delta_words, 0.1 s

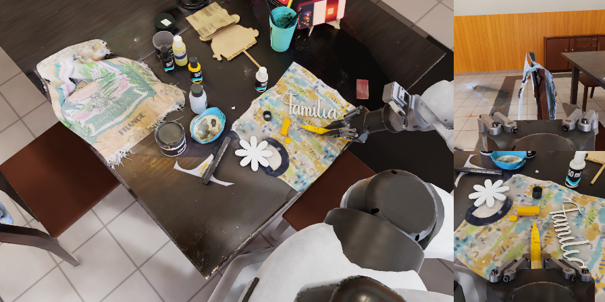R 264 852 401, -62 77 17, 27 0 96, 16. L -510 696 -62, -65 25 72, 74 0 67, 90. Camera 876, 0 93 37, 100 0 0

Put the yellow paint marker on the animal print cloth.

R down 3 away 1 tipaway 0 close 16
